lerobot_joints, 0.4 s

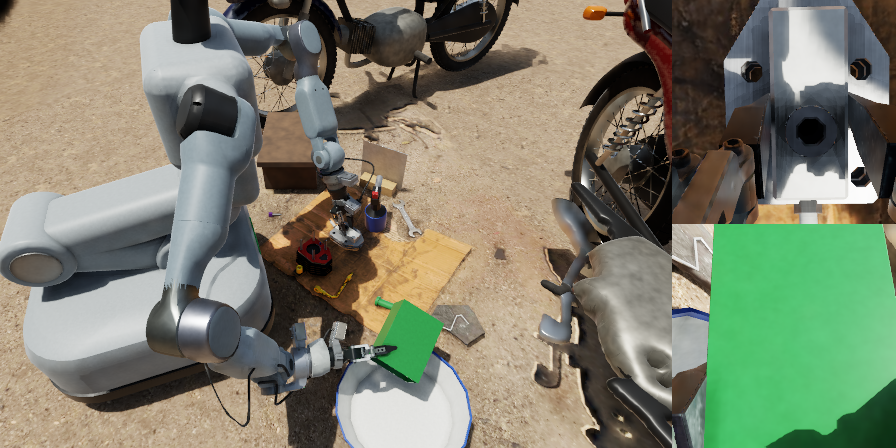R joints -95 40 -7 74 -14 14 65, 274 -455 174, 98 -13 -13, 6 -48 88, 74. L joints -10 -65 107 -87 -89 18 -14, 366 55 72, 14 -25 -96, -87 -50 1, 36. Camera -20 -871 1109, 24 66 -71, 94 -35 0
{"right_j1.pos": -94.6, "right_j2.pos": 39.7, "right_j3.pos": -6.8, "right_j4.pos": 74.4, "right_j5.pos": -13.5, "right_j6.pos": 13.6, "right_j7.pos": 65.1, "right_grip.pos": 73, "left_j1.pos": -9.6, "left_j2.pos": -65.4, "left_j3.pos": 106.9, "left_j4.pos": -87.5, "left_j5.pos": -88.6, "left_j6.pos": 17.9, "left_j7.pos": -14.0, "left_grip.pos": 35}

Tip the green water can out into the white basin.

{"right_j1.pos": -93.3, "right_j2.pos": 45.2, "right_j3.pos": -3.7, "right_j4.pos": 69.3, "right_j5.pos": -12.9, "right_j6.pos": 23.5, "right_j7.pos": 66.9, "right_grip.pos": 32, "left_j1.pos": -16.2, "left_j2.pos": -60.5, "left_j3.pos": 104.4, "left_j4.pos": -98.2, "left_j5.pos": -90.4, "left_j6.pos": 23.0, "left_j7.pos": -17.1, "left_grip.pos": 0}
